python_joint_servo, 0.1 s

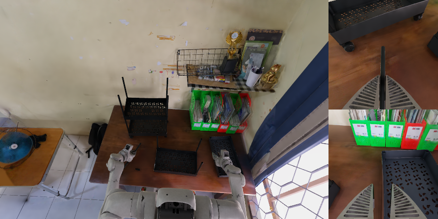R joints -92 -21 15 -116 13 -51 16, 497 -367 92, 70 8 -71, 11 -99 0, 39. L joints 86 16 -11 -111 21 50 -47, 477 316 53, 56 -20 -81, -41 -91 -6, 10. Camera -103 43 1389, 62 3 -78, 7 -100 2
right.servo_j([-1.612, -0.370, 0.269, -2.023, 0.235, -0.892, 0.286])
right.gripper.move(0.039)
left.servo_j([1.503, 0.279, -0.186, -1.939, 0.372, 0.867, -0.828])
left.gripper.move(0.010)

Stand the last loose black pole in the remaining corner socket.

right.gripper.move(0.040)
left.servo_j([1.674, 0.424, -0.152, -2.079, 0.443, 0.627, -0.836])
left.gripper.move(0.000)
